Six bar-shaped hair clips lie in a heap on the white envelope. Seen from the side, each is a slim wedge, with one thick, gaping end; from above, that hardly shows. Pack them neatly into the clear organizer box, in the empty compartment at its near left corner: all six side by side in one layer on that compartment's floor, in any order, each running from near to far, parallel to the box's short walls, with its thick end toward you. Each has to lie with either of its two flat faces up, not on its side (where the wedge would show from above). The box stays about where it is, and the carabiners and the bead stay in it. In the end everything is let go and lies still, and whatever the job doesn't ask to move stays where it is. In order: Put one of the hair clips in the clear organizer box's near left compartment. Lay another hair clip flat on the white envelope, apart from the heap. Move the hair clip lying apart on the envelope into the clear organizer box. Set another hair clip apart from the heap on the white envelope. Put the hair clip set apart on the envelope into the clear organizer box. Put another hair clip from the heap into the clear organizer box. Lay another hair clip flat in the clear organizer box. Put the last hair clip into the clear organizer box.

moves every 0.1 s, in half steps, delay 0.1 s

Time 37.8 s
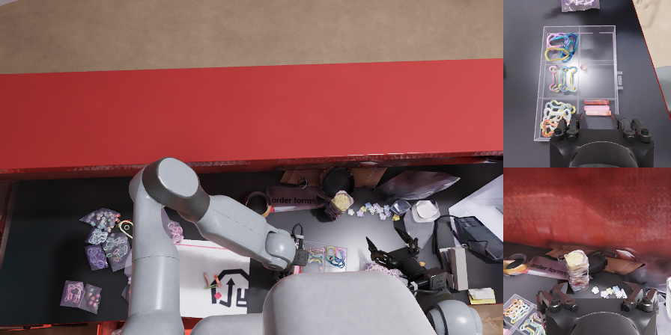C567 R588766314472554579595502532090e610702164 L532812293525597495487498401050e450685318

L468446495502540501510
L447464496502560501507
L434484493502572504500
L423496495503576505500e491462495
L428494494502576504500e475484496
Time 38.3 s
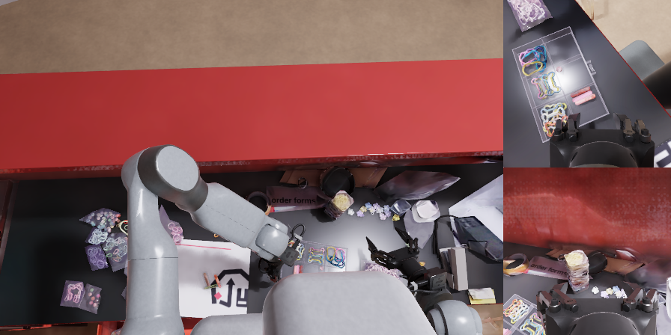C567 R588766314472554579595502532090e610702164 L523803292519597485442499419059e452667318

L433494491500574503500
L437496493503576502500
L429500493503576502500e480494497
L428500491502576501500e457514499
L437502486500574500500
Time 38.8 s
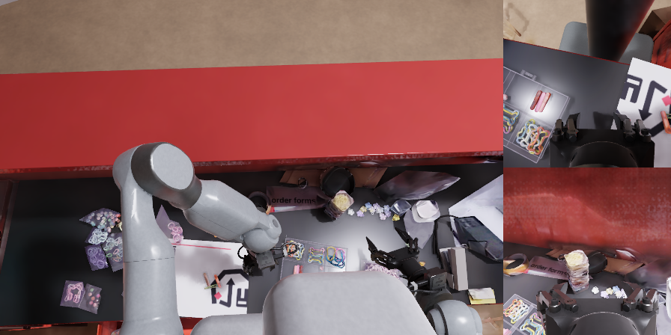C567 R588766314472554579595502532090e610702164 L506802290503598479403498477059e449662317

L437504486502576501500
L430506488503576500500e466516498
L429508487503576500500e438534497
L436512478498574499500
L439510480498576499500
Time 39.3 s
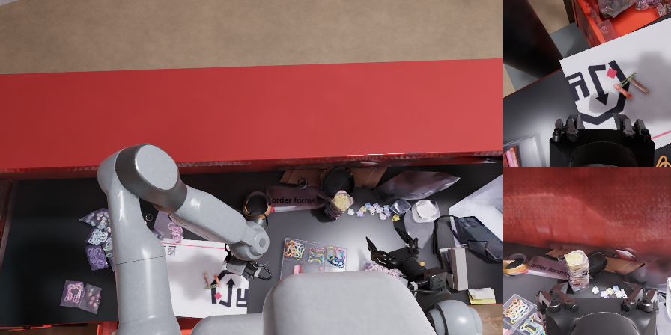C567 R588766314472554579595502532090e610702164 L490804287490598485412498547059e442665316

L433510485500572500500e449526493
L434510483500570500500e433534491
L458510479497548498500
L472504483498532499500
L485502493500514500500
